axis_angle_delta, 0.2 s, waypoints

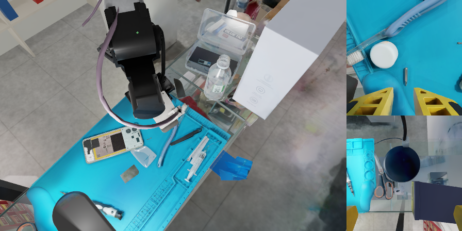R 276 -355 313, 50 0 -86, -1 -100 0, 94. L 283 156 50, 12 14 -98, -25 -96 -16, 19. Camera 493 -36 560, -29 35 -89, 76 65 1

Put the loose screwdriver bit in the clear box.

right position: 0.0 0.0 0.0; rotation: 0.25 -0.97 0.07 0.1; gripper: 9.4
left position: 0.0 0.2 -0.8; rotation: 0.83 -0.56 0.01 2.4; gripper: 1.8
